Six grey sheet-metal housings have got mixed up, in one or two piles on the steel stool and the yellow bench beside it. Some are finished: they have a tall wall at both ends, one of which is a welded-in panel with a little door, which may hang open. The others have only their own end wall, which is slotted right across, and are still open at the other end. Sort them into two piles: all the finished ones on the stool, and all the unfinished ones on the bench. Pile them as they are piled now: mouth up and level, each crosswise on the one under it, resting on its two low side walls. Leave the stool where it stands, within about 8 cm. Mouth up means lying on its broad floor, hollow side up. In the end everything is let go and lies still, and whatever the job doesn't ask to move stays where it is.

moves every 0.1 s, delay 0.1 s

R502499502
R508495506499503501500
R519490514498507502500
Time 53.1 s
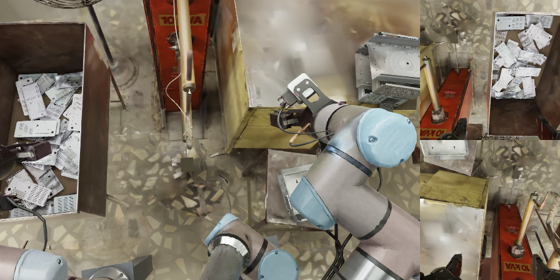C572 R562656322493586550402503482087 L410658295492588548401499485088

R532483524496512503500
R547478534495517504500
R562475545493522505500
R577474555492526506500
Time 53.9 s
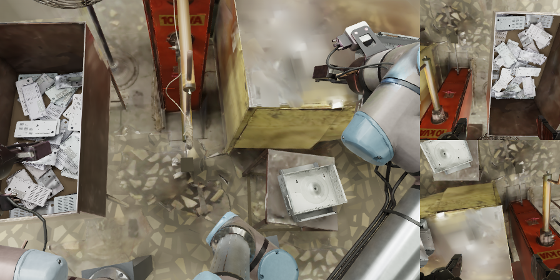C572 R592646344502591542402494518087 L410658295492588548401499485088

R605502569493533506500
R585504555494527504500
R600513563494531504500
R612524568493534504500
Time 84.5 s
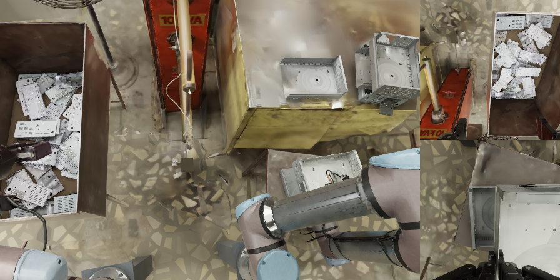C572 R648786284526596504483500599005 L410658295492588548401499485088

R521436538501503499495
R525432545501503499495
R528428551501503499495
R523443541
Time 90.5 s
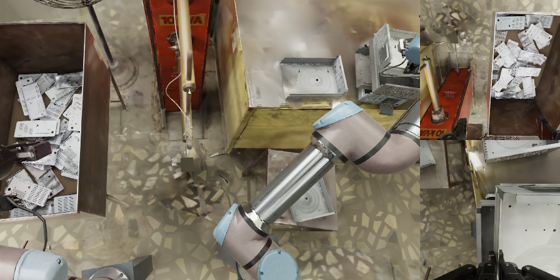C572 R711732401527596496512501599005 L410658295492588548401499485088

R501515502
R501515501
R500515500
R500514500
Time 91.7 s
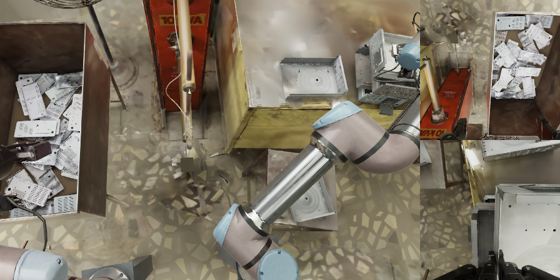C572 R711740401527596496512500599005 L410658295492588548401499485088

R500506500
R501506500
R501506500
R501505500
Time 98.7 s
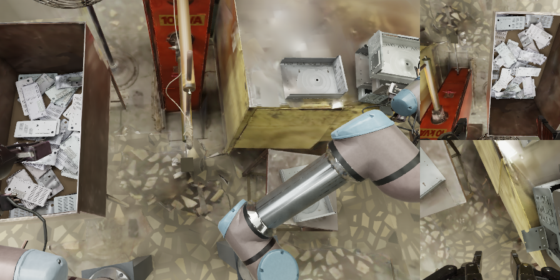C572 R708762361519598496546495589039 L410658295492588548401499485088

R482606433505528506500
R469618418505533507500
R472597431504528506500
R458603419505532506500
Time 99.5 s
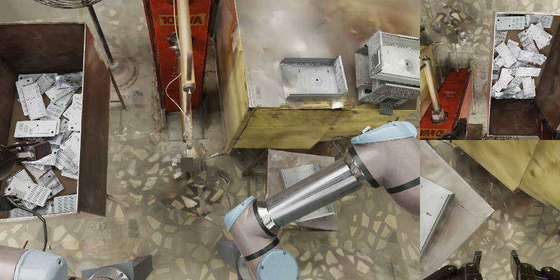C572 R694807329508600497581495558039 L410658295492588548401499485088

R440562433504528506500
R436555436504528506500
R434549438503527506500
R438540446503525505500
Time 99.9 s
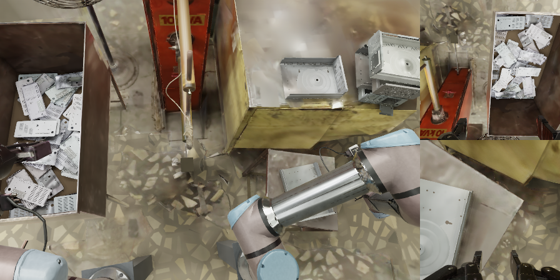C572 R680821313503600498593498537039 L410658295492588548401499485088

R451529459502519504500
R467519473501513503500
R480511484501508502500
R489506491500504501500
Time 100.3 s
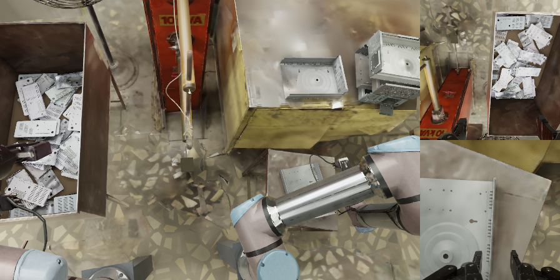C572 R669828303500600500597500523039 L410658295492588548401499485088

R494504496
R497503498
R498502499
R499502499
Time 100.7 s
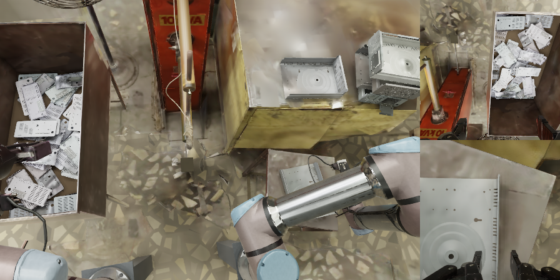C572 R668828302500600500598500521039 L410658295492588548401499485088

hold
hold
hold
hold
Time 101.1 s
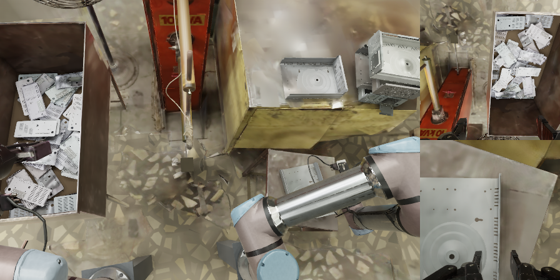C572 R667829302500600499598500521039 L410658295492588548401499485088

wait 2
R503505500
R504510501
R506514501
R506516501
R505513501
R504513500
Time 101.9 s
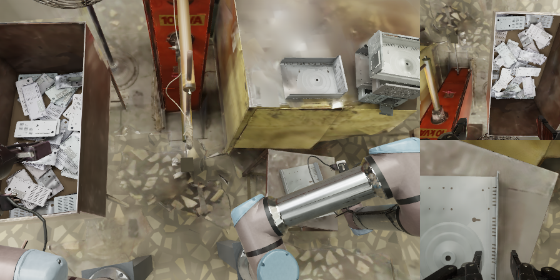C572 R669832302500600499598500521039 L410658295492588548401499485088

R502512500
R501513500
R500512500
R500512500
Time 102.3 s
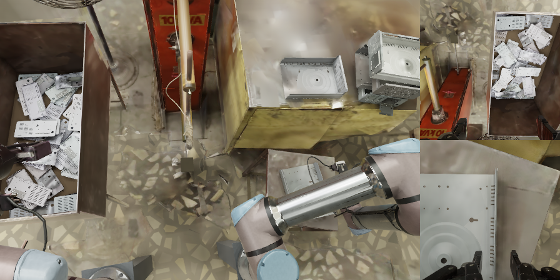C572 R669835302500600499598500521039 L410658295492588548401499485088

R500511500
R500510500
R500509500
R500508500
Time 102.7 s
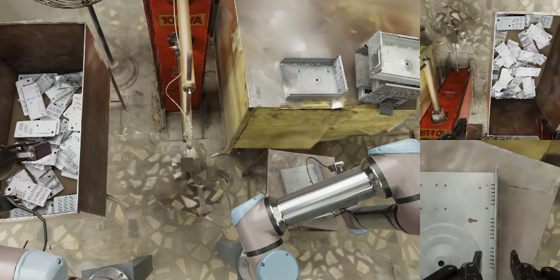C572 R669837302500600499598500521039 L410658295492588548401499485088

R500507501
R500507501
R500506501
R500506500
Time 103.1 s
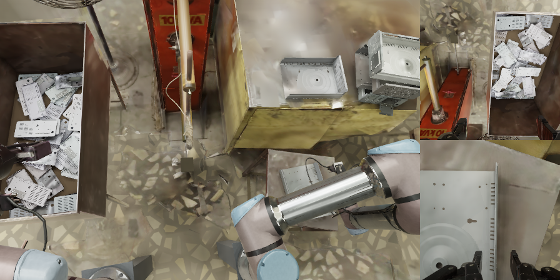C572 R669839302500600499598500521039 L410658295492588548401499485088

R500505500
R500505500
R500504500
R500504500
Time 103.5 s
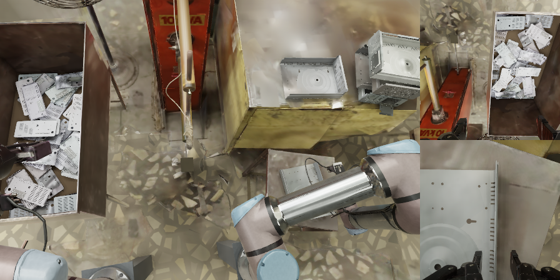C572 R669840302500600499598500521039 L410658295492588548401499485088

R500504500
R500504500
R500504500
R500504500
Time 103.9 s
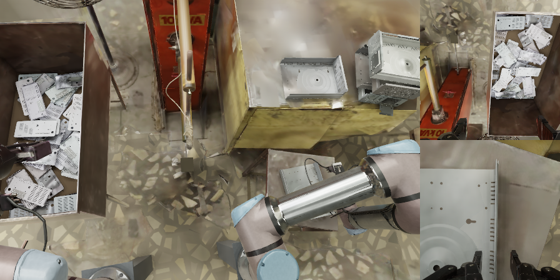C572 R669841302500600499598500521039 L410658295492588548401499485088

R500505501
R500504501
R500503501
hold
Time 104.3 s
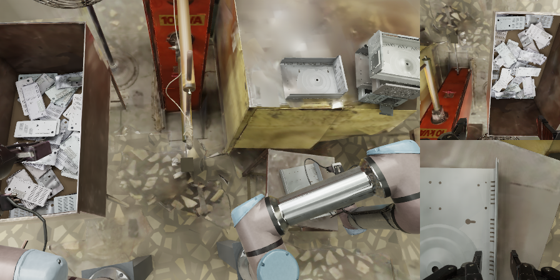C572 R669842302500600499598500521039 L410658295492588548401499485088

hold
hold
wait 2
R499500500500500500460
R499500500500500500460
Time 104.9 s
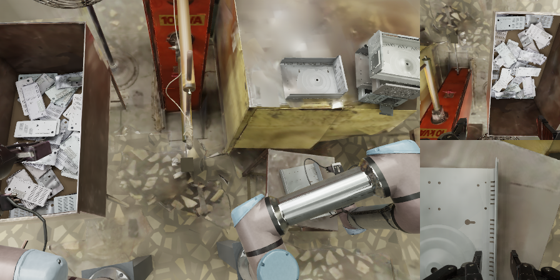C572 R669843303500600499598500521039 L410658295492588548401499485088

R500500500500500500460
R499500499
R499500499500500500468
R500500499500500500484
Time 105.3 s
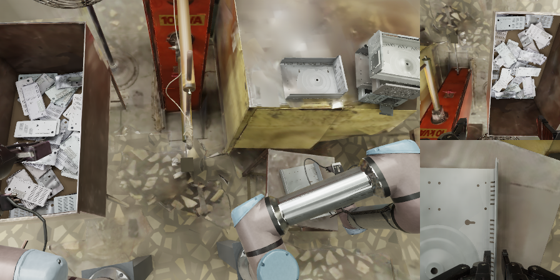C572 R669843303500600499598500521003 L410658295492588548401499485088

hold
hold
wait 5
R500485500
R500470501
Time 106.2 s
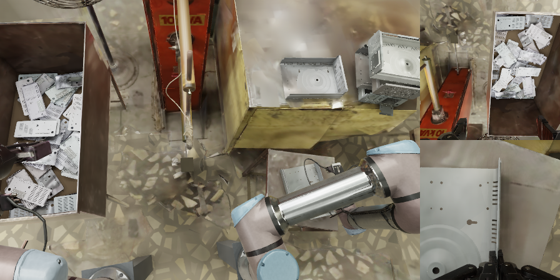C572 R669843302500600499598500521003 L410658295492588548401499485088

R500448504
R500431507
R499420514500501500496
R498415521
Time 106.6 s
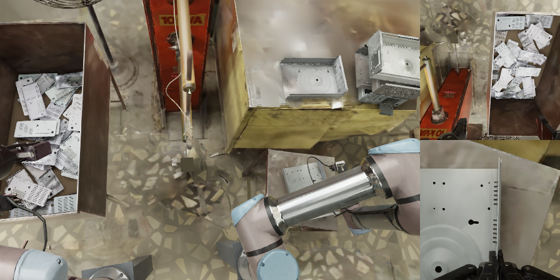C572 R669830303500600499598500521004 L410658295492588548401499485088

R498414529500502500497
R498434524
R497435528
R497436534
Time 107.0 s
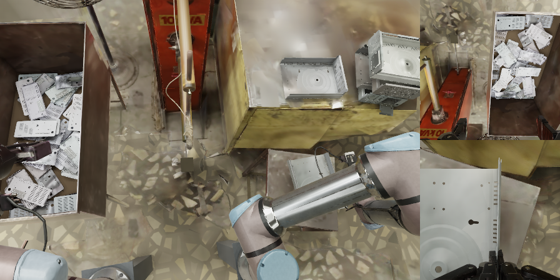C572 R669812309499600499598501520004 L410658295492588548401499485088

R497431541501501500497
R498427549
R497426554501502500497
R497443543
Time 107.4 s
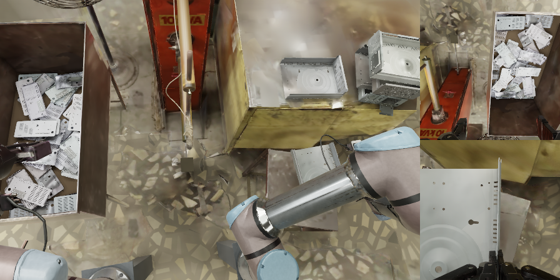C572 R669796318499600500598501519003 L410658295492588548401499485088

R497444546
R497444549
R497440556500501499497
R496437562
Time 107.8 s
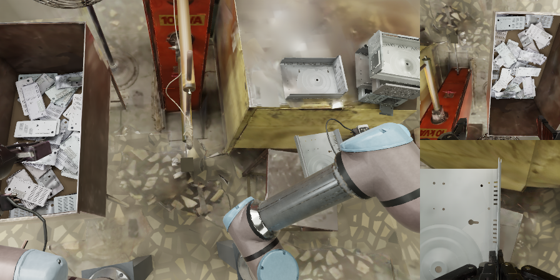C572 R668783330499600500598501518003 L410658295492588548401499485088

R497450550
R496450552500501499497
R496450555
R496446561500502500497
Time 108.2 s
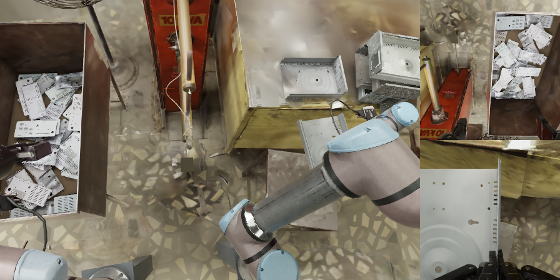C572 R667770342500600500599501517004 L410658295492588548401499485088

R496443567
R496441571
R496455555
R495457556
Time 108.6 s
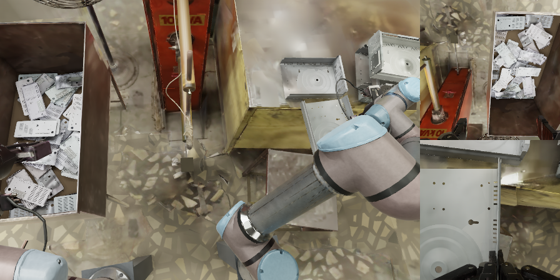C572 R667757358500600500599500515004 L410658295492588548401499485088

R495457558500501500496
R495453565
R496463553
R496473538
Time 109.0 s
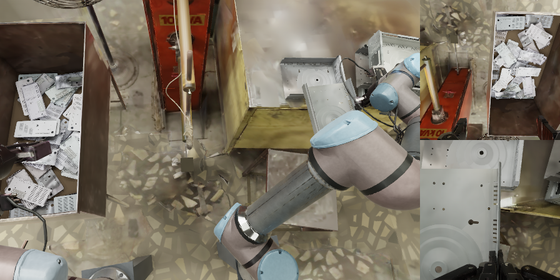C572 R666747372500600500599501515004 L410658295492588548401499485088

R497484522
R498492511
R498496506
R499498503
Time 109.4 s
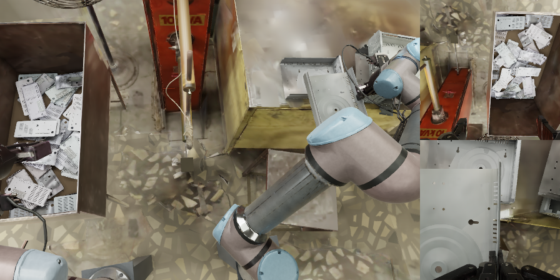C572 R666743377500600500599501515004 L410658295492588548401499485088

R499499502
hold
hold
hold
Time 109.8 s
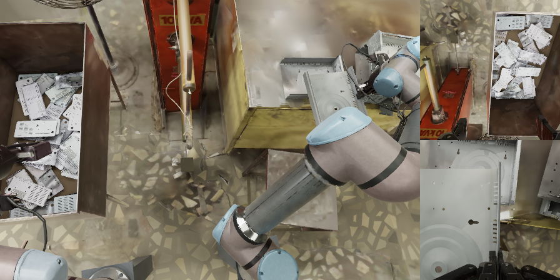C572 R665743378500600500599500515004 L410658295492588548401499485088

hold
R501501504500501500496
R504504519
R506508540500503500497
R507513563500504500496
R505519582500505500496
R501526594500505500496
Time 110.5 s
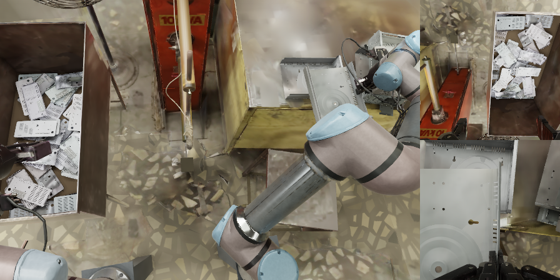C572 R667745388500600500599500512004 L410658295492588548401499485088

R495530597500506500496
R489533591500505500496
R485531578500505500496
R485526558500504500496
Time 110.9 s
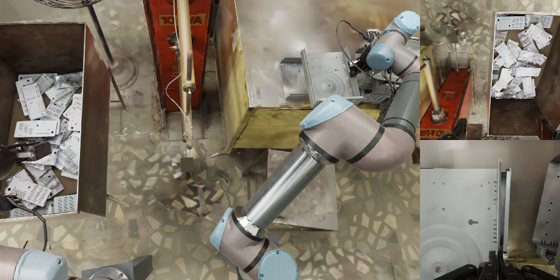C572 R666752411500600500600500508004 L410658295492588548401499485088

R489518538
R493511522
R496506511
R498503505
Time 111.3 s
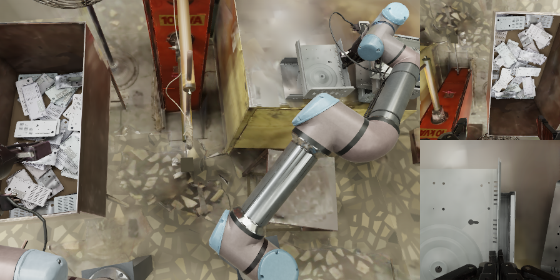C572 R663757420500600500600500505004 L410658295492588548401499485088

R499501502
hold
hold
hold
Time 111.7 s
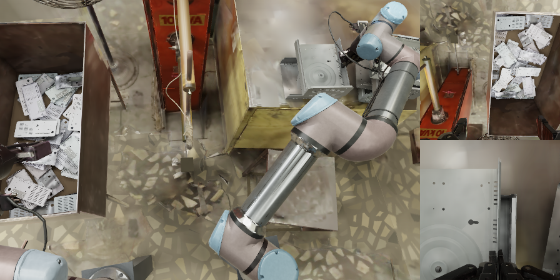C572 R663757420500600500600500505004 L410658295492588548401499485088

hold
R500504499
R500508499
R500512499
R501514500
R501516500
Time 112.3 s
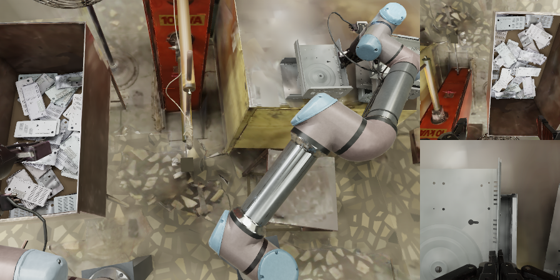C572 R663759420500600500600500505004 L410658295492588548401499485088

R501517500
R501516500
R500514500
R500513500
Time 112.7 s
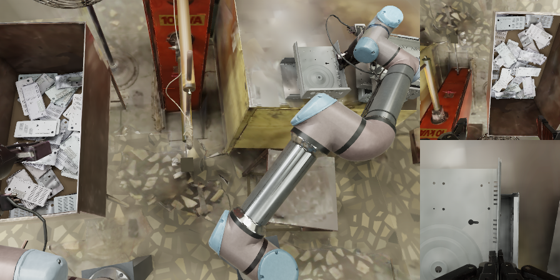C572 R663762420500600500600500505004 L410658295492588548401499485088

R500512500
R500511500
R500510500
R500509499
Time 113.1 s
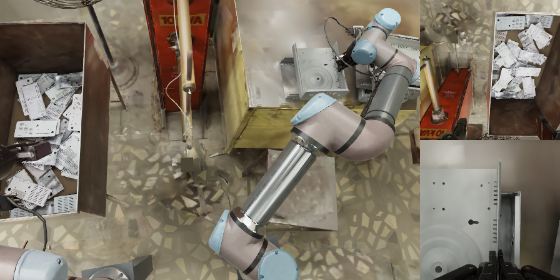C572 R663765420500600500600500505004 L410658295492588548401499485088

R500508499
R500508499
R500507500
R501507500
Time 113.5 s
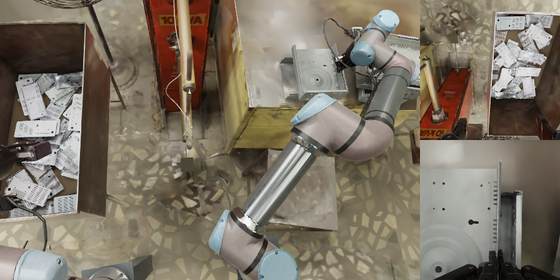C572 R663766420500600500600500505004 L410658295492588548401499485088

R501506500
R501506500
R501505500
R500505500
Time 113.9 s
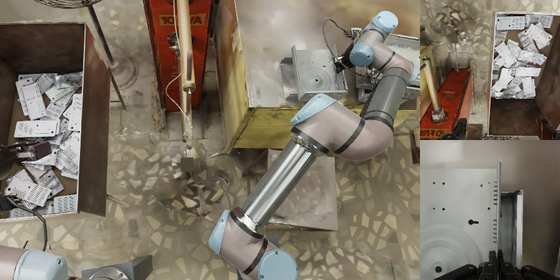C572 R663768420500600500600500505004 L410658295492588548401499485088

R500505500
R500505500
R500505500
R500505500
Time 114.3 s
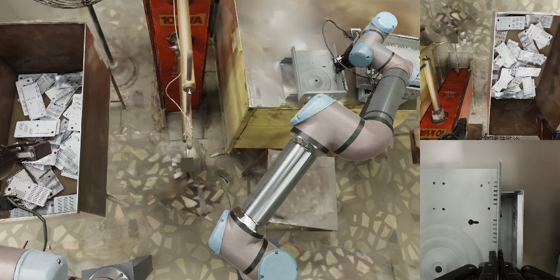C572 R663768420500600500600500505004 L410658295492588548401499485088

R500506499
R500505499
R500505499
R500504499
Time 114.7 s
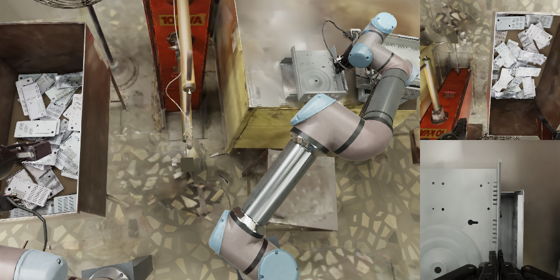C572 R663769420500600500600500505004 L410658295492588548401499485088

R500503499
R500502499
R500502499
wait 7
R501499501500500500536
